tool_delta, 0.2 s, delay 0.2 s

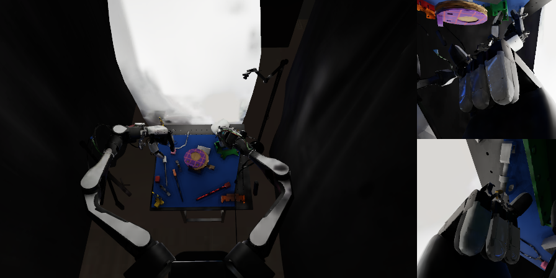R 73 1178 721, -38 91 -17, 27 -7 -96, 23, tips 47 98 66, 49 48 71, 27 75 4, 40 74 -11, 54 71 -26. L -193 1051 578, 62 29 -73, 77 0 64, 40, tips 28 -108 73, 29 -45 76, 13 -73 13, 26 -76 -3, 41 -77 -15. Camera 1206, 0 85 53, 100 0 0

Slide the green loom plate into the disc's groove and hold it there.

R499501505499499500477t500494499i500505498 L500500500500500500505t500500500i500499500
